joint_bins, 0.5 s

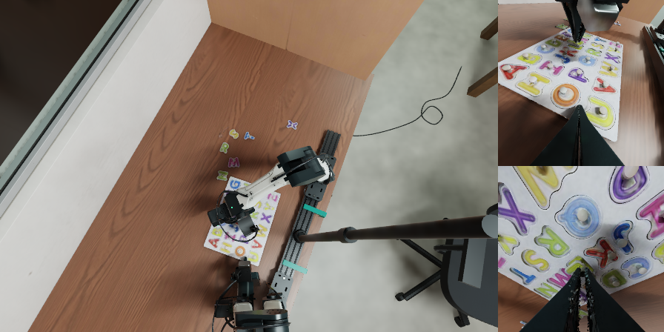R joints 48 117 77 -52 1 -96, 246 7 36, -3 -1 -100, 59 80 -2, 8. L joints 26 94 9 -12 62 89, 155 165 19, 34 -81 -47, -89 -44 13, 0. Camera 166 119 1115, 11 -27 -96, -92 -39 0

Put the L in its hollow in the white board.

128 134 129 129 129 128 0 127 128 128 129 128 127 0
